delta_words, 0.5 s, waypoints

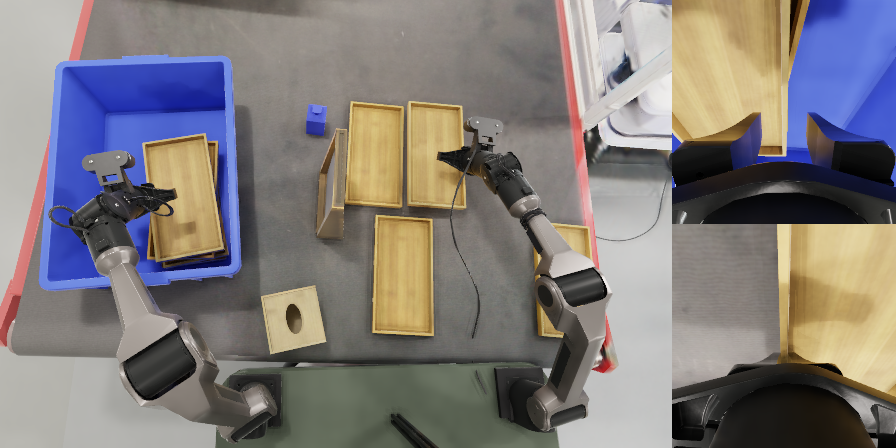R 392 899 421, 2 87 49, -100 0 5, 5. L -333 822 269, -9 88 46, -98 1 -22, 35. Camera 952, 8 96 25, 100 -8 0

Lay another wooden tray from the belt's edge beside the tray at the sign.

R left 2 down 35 tipaway 0 close 5 L right 0 open 1
